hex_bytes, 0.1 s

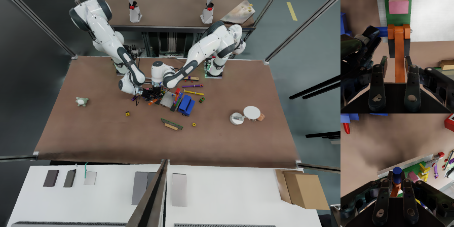R -152 957 495, 61 78 14, 39 -44 81, 17. L -127 917 449, -12 95 -28, 89 -2 -45, 32. Camera 1053, 0 95 31, 100 0 0

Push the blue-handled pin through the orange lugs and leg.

800800800800800800FFE8008008008008008009F0
